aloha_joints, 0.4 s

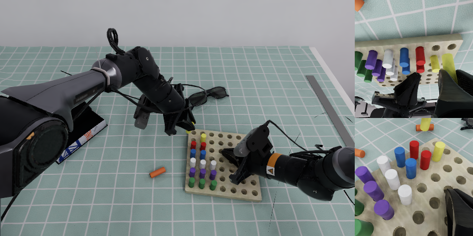R joints 16 109 -28 -36 -47 10, 331 -114 25, 58 60 -55, 71 -70 -1, 0. L joints -30 125 -100 -36 61 -91, 387 -14 79, -5 -55 -84, 99 -16 4, 12. Camera 25 32 554, 63 -2 -78, -2 -100 2
[-0.515, 2.175, -1.754, -0.620, 1.068, -1.580, 0.12, 0.273, 1.896, -0.486, -0.637, -0.812, 0.172, 0.00]

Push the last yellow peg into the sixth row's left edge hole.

[-0.530, 2.189, -1.732, -0.633, 1.039, -1.577, 0.00, 0.272, 1.892, -0.492, -0.656, -0.778, 0.188, 0.00]
